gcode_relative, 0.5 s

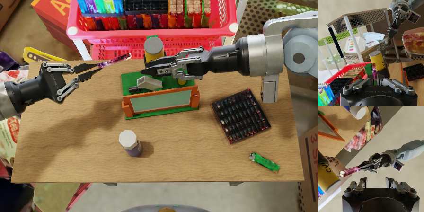R 410 14 827, 2 97 -22, -69 17 70, 43. L 451 134 757, 46 -87 -20, -87 -38 -32, 9. Camera 136 -29 1364, 34 4 -94, -1 -100 -4

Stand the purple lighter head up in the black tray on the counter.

T1 G91 G1 X-23.2 Y14.1 Z4.3 A8.6 B10.8 C4.1 S44.3
T2 G91 G1 X-39.4 Y7.0 Z54.1 A-14.2 B-11.4 C5.8 S0.0
